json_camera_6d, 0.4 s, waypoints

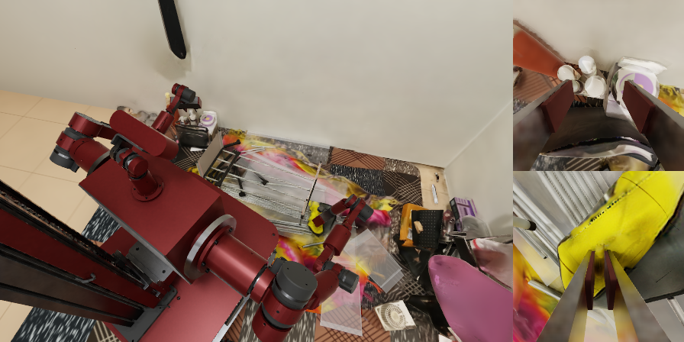R 316 250 1341, -27 45 85, 80 -39 45, 9. L -393 -370 1593, 1 12 99, 100 0 -1, 56. Camera 1295, 0 -57 -82
{"right": {"position": [0.316, 0.250, 1.341], "rotation": [-0.538, -0.804, 0.253, 0.800, -0.393, 0.454], "gripper": 0.009}, "left": {"position": [-0.393, -0.370, 1.593], "rotation": [0.003, -0.993, 0.122, 1.000, 0.002, -0.011], "gripper": 0.056}}

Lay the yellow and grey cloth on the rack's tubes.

{"right": {"position": [0.325, 0.191, 1.309], "rotation": [-0.414, -0.887, 0.202, 0.857, -0.305, 0.416], "gripper": 0.000}, "left": {"position": [-0.394, -0.370, 1.593], "rotation": [0.006, -0.993, 0.121, 1.000, 0.005, -0.012], "gripper": 0.056}}
